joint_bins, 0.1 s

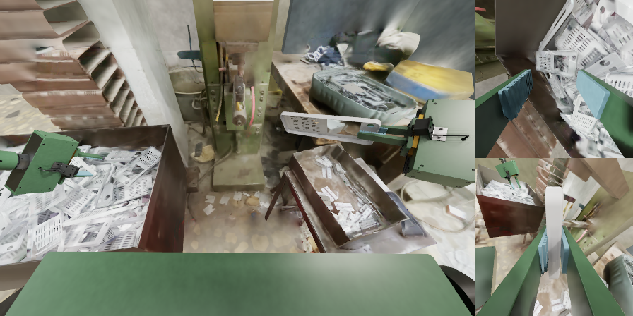R joints 90 29 -75 -136 0 -9 93, 419 -289 1015, 55 79 -28, 81 -41 41, 12. L joints 18 2 -27 -138 -76 67 67, 455 481 838, 55 -17 -82, -69 47 -56, 57. Torso joints 522. Base. Head 0 50. Camera 138 0 1259, 64 1 -77, 1 -100 0

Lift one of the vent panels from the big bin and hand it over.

134 134 119 140 136 119 106 0 136 125 139 130 141 112 128 172 128 128 128 128 128 128
